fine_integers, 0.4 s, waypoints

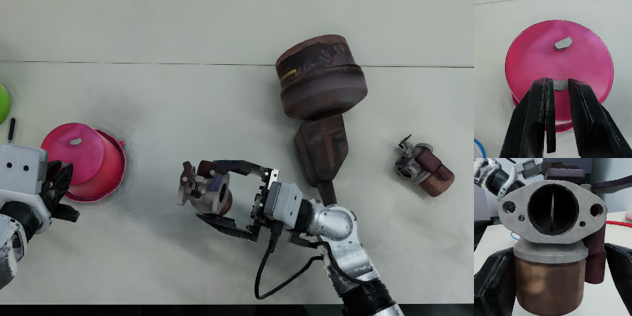R 251 20 138, 26 96 12, 97 -26 -1, 67. L 284 232 107, 73 -15 -66, -19 -98 1, 15. Camera 159 3 721, 23 -3 -97, 1 -100 3
25113,1954,13753,-13047,-9920,-14582,6714,28375,23214,10690,27763,-2617,12445,1451

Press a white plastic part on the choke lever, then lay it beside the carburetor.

25110,1968,13749,-13054,-9904,-14582,2707,27862,21007,16918,27012,-5818,10935,0
